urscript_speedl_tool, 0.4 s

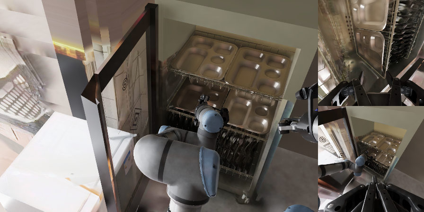R 338 610 576, -12 67 73, 98 -3 19, 0. L 182 1009 1045, -5 56 83, -27 79 -55, 62. Camera 1179, 0 69 72, 100 0 0

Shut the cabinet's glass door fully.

speedl(in_tool([0.000, 0.000, 0.000, 0.00, 0.00, 0.00]), a=5) # right
rq_move(255) # right
speedl(in_tool([0.006, -0.020, -0.292, 0.21, 0.20, -0.07]), a=5) # left
rq_move(74) # left
